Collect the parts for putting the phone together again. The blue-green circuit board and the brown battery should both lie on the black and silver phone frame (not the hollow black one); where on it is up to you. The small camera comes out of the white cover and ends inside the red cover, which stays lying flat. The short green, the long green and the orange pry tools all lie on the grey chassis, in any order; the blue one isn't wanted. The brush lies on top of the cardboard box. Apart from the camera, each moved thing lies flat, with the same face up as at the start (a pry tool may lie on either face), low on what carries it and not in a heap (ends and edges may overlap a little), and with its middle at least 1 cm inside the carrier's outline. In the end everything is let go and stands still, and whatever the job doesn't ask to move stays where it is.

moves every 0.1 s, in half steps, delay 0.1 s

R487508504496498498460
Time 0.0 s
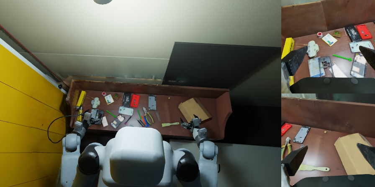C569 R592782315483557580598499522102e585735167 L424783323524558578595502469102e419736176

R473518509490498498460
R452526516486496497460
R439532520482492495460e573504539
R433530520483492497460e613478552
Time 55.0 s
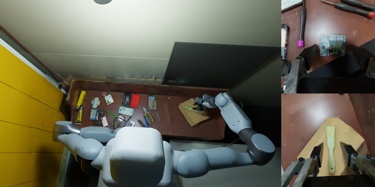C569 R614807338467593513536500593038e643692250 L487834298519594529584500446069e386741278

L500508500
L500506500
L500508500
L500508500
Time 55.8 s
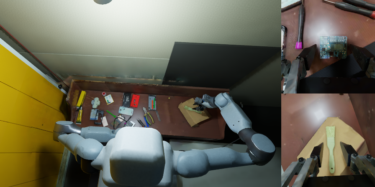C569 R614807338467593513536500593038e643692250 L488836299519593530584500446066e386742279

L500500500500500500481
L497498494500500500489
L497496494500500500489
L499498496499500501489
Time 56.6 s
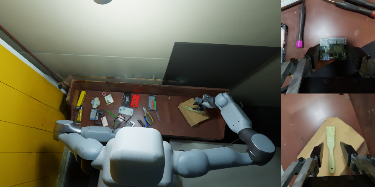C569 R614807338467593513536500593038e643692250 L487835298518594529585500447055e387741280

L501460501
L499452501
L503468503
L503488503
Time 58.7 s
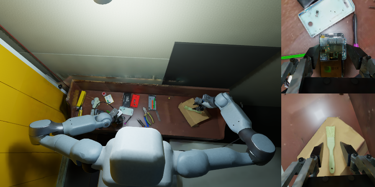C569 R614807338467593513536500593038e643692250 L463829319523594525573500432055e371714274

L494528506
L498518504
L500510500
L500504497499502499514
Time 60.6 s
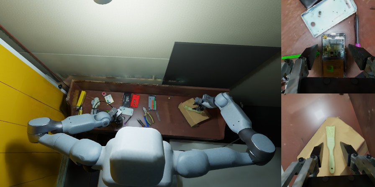C569 R614807338467593513536500593038e643692250 L462827320524594525573500432065e371710276

hold
hold
hold
L505498509500500500460
L508494520500500500460
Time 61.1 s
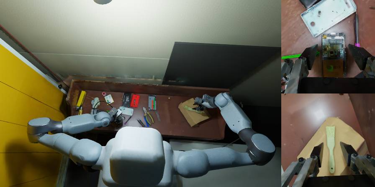C569 R614807338467593513536500593038e643692250 L462827320524594525573499432059e371710276

L519492546498506504462
L522490564496510507481
L517490553498508504492e523492553
L510498546497508506500e525484556
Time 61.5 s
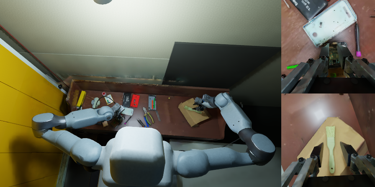C569 R614807338467593513536500593038e643692250 L466825327522595520570499428017e375711284

L513504540494510508500
L513502548497510508500
L506502536497508506500
L501506527497506506500
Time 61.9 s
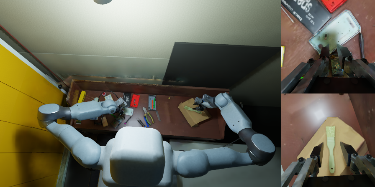C569 R614807338467593513536500593038e643692250 L469825335519597515564499423016e382707296

L501510521498504504500e527476540
L501510518500504503500
L501508518
L504508516500502503500e526478530
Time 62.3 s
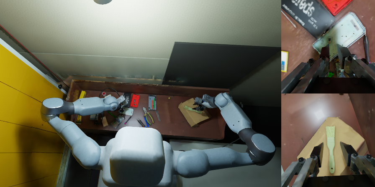C569 R614807338467593513536500593038e643692250 L469827338517598513562499422016e386703302

L505506511e527470535
L501506513
L498512510
L504508507e521478522
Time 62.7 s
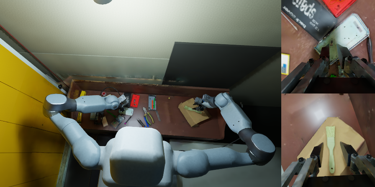C569 R614807338467593513536500593038e643692250 L469828340516598513561500421016e390699307

L504504504e518478519
L500500506
L501500504
L501500504
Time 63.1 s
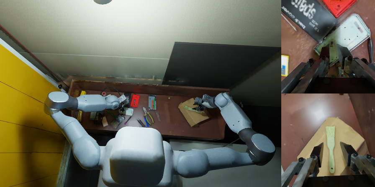C569 R614807338467593513536500593038e643692250 L470829340516598512561500421016e392697309

L501500504
hold
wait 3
L501510501500498500500
L500518503500496500500
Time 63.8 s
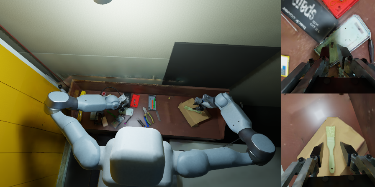C569 R614807338467593513536500593038e643692250 L470829341516598513561500421016e393697310

L499524499e522492520
L500526497e529486525
L496518498
L494512500
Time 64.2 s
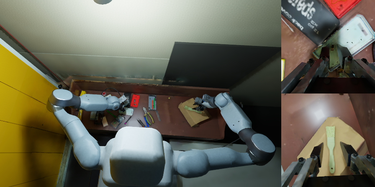C569 R614807338467593513536500593038e643692250 L470834341516598513563500422016e396697313

L499506499500498500484
L500504497499500499484e511490509
L502502496499500499493e511488509
L499502496
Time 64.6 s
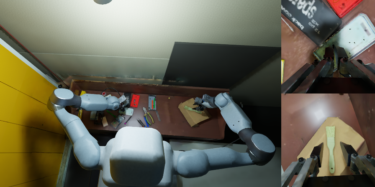C569 R614807338467593513536500593038e643692250 L470834341517598513563500422005e397696314

L499502496
L499502496
L500490497
L500480497
L500462500
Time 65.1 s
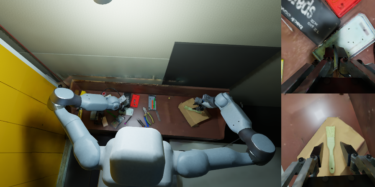C569 R614807338467593513536500593038e643692250 L470834341517598513563500422005e398694314

L499450501e503450500
L500466503e507460504
L501488504
hold
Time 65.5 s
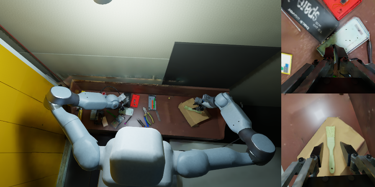C569 R614807338467593513536500593038e643692250 L469827341516598513563500423005e397688314

hold
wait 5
L511494509
L522490518500502500496
L537486533501512499496e543476528
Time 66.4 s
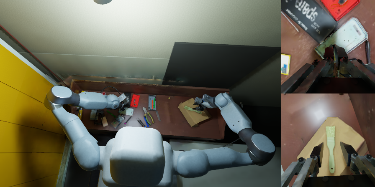C569 R614807338467593513536500593038e643692250 L471826341517598513563499422005e399688315

L543488542503522497496e554470534
L541492549507530496496
L534498545507534496496
L536500541504536493496
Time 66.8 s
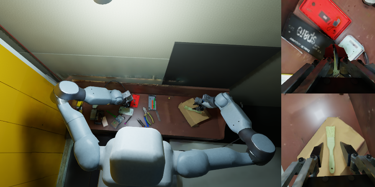C569 R614807338467593513536500593038e643692250 L481825348522597511547499412005e408684320

L537500542504536493496
L534500545504534493496
L536500543504534493496
L527510540503528494496
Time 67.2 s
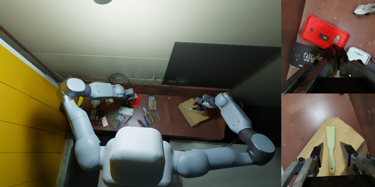C569 R614807338467593513536500593038e643692250 L490824355531595506520499402005e416684324

L522520532502522496496
L509534521501510499496
L505542514
L503540506
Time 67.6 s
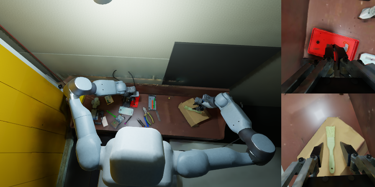C569 R614807338467593513536500593038e643692250 L495829360534594502507500400005e422687327

L501532504
L500520506
L498512504
L498504504500500500514e493510498
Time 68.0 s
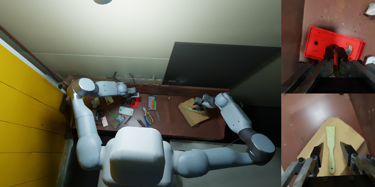C569 R614807338467593513536500593038e643692250 L495834360534594502508499400005e424691328

L498502504500500500511e492508497
L497502503500500500508
L496502501
L496502501
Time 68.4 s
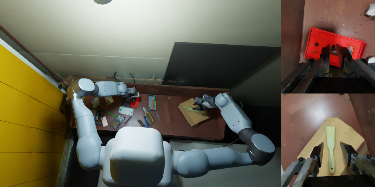C569 R614807338467593513536500593038e643692250 L496834361535594502507500400015e424692328

L496502501
L496502501
L499490501
L500478500
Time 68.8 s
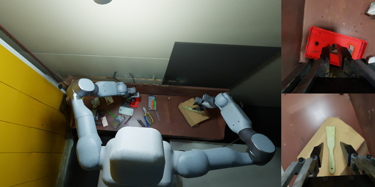C569 R614807338467593513536500593038e643692250 L495834361534594502507499400015e423691328

L501464501
L503456500
L503472500
L504490499
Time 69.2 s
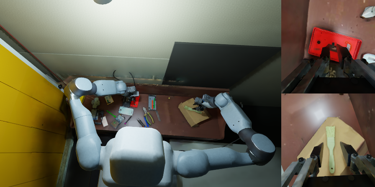C569 R614807338467593513536500593038e643692250 L495828361534594502507500400015e422688327

hold
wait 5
L489494494500500500507
L478490488501500501507
L455486479501508504505
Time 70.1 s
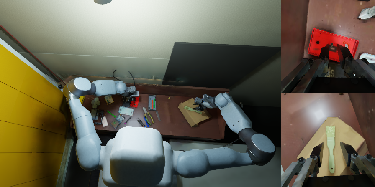C569 R614807338467593513536500593038e643692250 L493827359534594502507500400020e420686326

L443486469500514506500
L458488476498510504500
L460494475501514507500
L450496470501524510500e478484488
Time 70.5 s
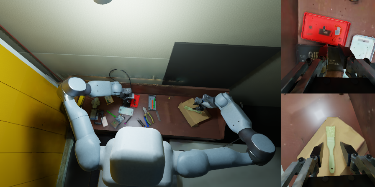C569 R614807338467593513536500593038e643692250 L484825355530596499499500400022e416682324

L453498471500520508500e476490487
L454498475501518507500
L444498467503524511500
L451498472501520510500
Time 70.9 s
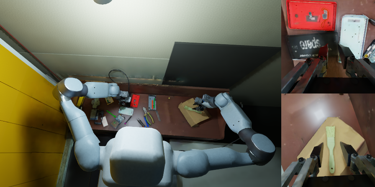C569 R614807338467593513536500593038e643692250 L473825349522598496483500401022e413679322

L454498469503520509500
L444498467504524510500e481484485
L453498468501520507500e479488487
L454498469501520507500
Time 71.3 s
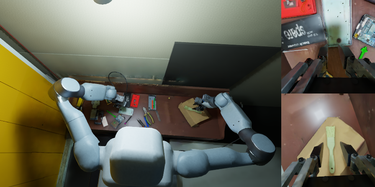C569 R614807338467593513536500593038e643692250 L462825343513599496467500405022e411674320

L446498466504524510500
L454498469503520509500
L458500471503518506500
L460502475506518506500e481492485
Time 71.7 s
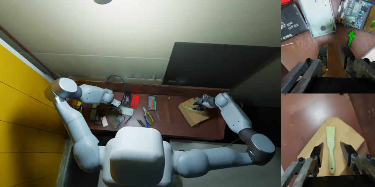C569 R614807338467593513536500593038e643692250 L452825337506600497453500412022e409671318

L463502472503514506500e480496488
L475502480501510504500
L480506491503508503500
L482510492503506503500
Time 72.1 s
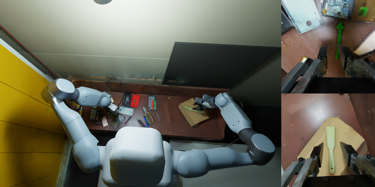C569 R614807338467593513536500593038e643692250 L445825333502600498445500417022e407670316

L483510491
L489510491501504501500
L490508493
L492506494500504500500
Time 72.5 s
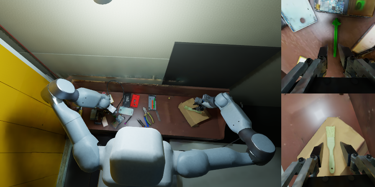C569 R614807338467593513536500593038e643692250 L442827332500600500442500418022e407670316

L493510496
L496514496
L499512496
L500506500
